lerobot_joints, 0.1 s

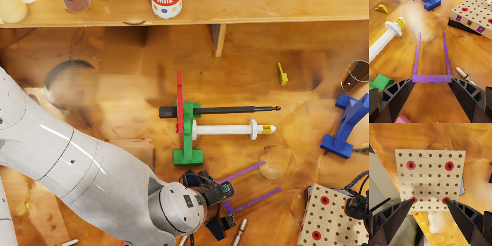R joints 71 -47 -122 -141 65 23 7, 166 -332 67, -1 0 -100, 92 -40 -1, 74. L joints -8 -70 49 -130 -102 5 40, 248 -49 27, 27 -47 -84, -91 -41 -6, 75. Camera 94 39 784, 42 -1 -91, -4 -100 0
{"right_j1.pos": 70.8, "right_j2.pos": -47.3, "right_j3.pos": -121.8, "right_j4.pos": -141.5, "right_j5.pos": 65.0, "right_j6.pos": 22.5, "right_j7.pos": 7.2, "right_grip.pos": 82, "left_j1.pos": -8.4, "left_j2.pos": -70.3, "left_j3.pos": 49.0, "left_j4.pos": -129.8, "left_j5.pos": -101.8, "left_j6.pos": 5.0, "left_j7.pos": 39.8, "left_grip.pos": 84}

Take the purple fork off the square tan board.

{"right_j1.pos": 70.8, "right_j2.pos": -47.3, "right_j3.pos": -121.8, "right_j4.pos": -141.5, "right_j5.pos": 65.0, "right_j6.pos": 22.5, "right_j7.pos": 7.2, "right_grip.pos": 83, "left_j1.pos": -7.5, "left_j2.pos": -70.8, "left_j3.pos": 49.6, "left_j4.pos": -129.2, "left_j5.pos": -101.0, "left_j6.pos": 4.6, "left_j7.pos": 40.2, "left_grip.pos": 38}
